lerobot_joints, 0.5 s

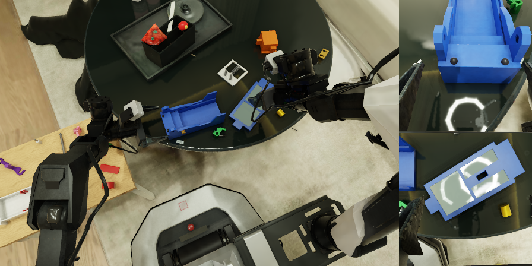R joints -1 108 -47 -7 -1 0, 388 -340 146, 57 -2 -82, -2 -100 1, 101. L joints -25 168 -118 -7 -62 41, 468 -32 45, -5 -94 -34, -100 5 0, 98. Camera 157 -33 742, 31 -13 -94, -39 -92 0
{"right_j1.pos": -0.9, "right_j2.pos": 108.2, "right_j3.pos": -46.8, "right_j4.pos": -6.7, "right_j5.pos": -0.6, "right_j6.pos": -0.1, "right_grip.pos": 100, "left_j1.pos": -24.9, "left_j2.pos": 168.0, "left_j3.pos": -117.6, "left_j4.pos": -7.2, "left_j5.pos": -62.1, "left_j6.pos": 40.9, "left_grip.pos": 97}

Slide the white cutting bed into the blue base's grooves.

{"right_j1.pos": -0.9, "right_j2.pos": 108.2, "right_j3.pos": -46.8, "right_j4.pos": -6.7, "right_j5.pos": -0.6, "right_j6.pos": -0.1, "right_grip.pos": 100, "left_j1.pos": -24.1, "left_j2.pos": 166.4, "left_j3.pos": -116.0, "left_j4.pos": -4.9, "left_j5.pos": -63.8, "left_j6.pos": 43.8, "left_grip.pos": 99}
